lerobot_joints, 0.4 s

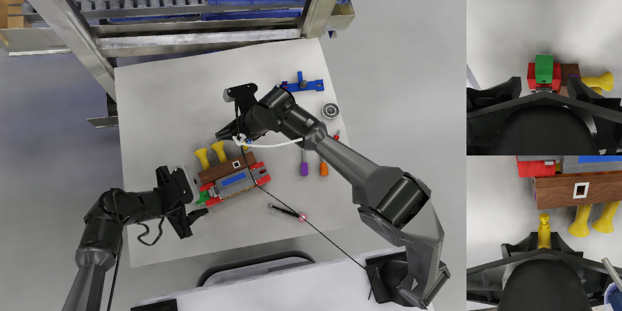R joints 33 129 -114 7 66 24, 409 12 35, 15 23 -96, -17 96 20, 17. L joints -5 88 -48 -46 55 100, 269 146 58, 11 -60 -79, 98 21 -3, 61. Camera 161 84 750, 27 -6 -96, -19 -98 1
{"right_j1.pos": 32.8, "right_j2.pos": 128.6, "right_j3.pos": -114.0, "right_j4.pos": 6.8, "right_j5.pos": 65.6, "right_j6.pos": 23.7, "right_grip.pos": 21, "left_j1.pos": -4.7, "left_j2.pos": 87.7, "left_j3.pos": -48.3, "left_j4.pos": -46.3, "left_j5.pos": 54.9, "left_j6.pos": 99.7, "left_grip.pos": 72}

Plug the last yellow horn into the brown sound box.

{"right_j1.pos": 33.3, "right_j2.pos": 126.7, "right_j3.pos": -114.3, "right_j4.pos": 9.5, "right_j5.pos": 64.5, "right_j6.pos": 22.9, "right_grip.pos": 0, "left_j1.pos": -4.7, "left_j2.pos": 87.7, "left_j3.pos": -48.3, "left_j4.pos": -46.3, "left_j5.pos": 54.9, "left_j6.pos": 99.7, "left_grip.pos": 73}
